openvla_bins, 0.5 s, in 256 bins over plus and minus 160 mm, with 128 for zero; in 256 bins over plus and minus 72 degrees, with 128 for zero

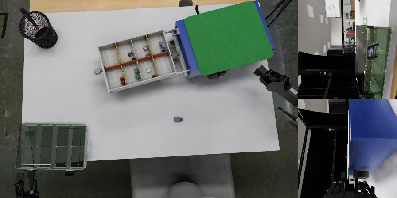R 322 -77 740, -77 -62 12, 1 17 99, 19. L -338 217 714, -16 -97 18, -1 18 98, 53. Camera 816, 0 -17 -98

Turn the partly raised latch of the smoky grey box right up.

128 128 128 128 128 128 74 182 151 123 128 129 135 197
